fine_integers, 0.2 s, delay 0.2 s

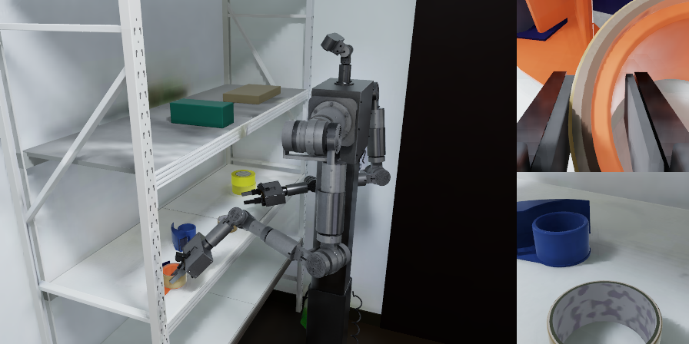R 375 41 139, 86 49 -13, 50 -87 0, 80. L 418 552 47, 60 41 -69, 57 -82 1, 15. Camera -332 1656 900, 35 -87 -34, -93 -37 0
37535,4069,13892,-20679,-5534,-18059,8000,41793,55210,4714,-25729,-8124,-11057,1516

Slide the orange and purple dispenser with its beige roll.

37556,4071,13914,-20678,-5520,-18059,8000,41590,54909,4371,-25515,-8476,-10920,0
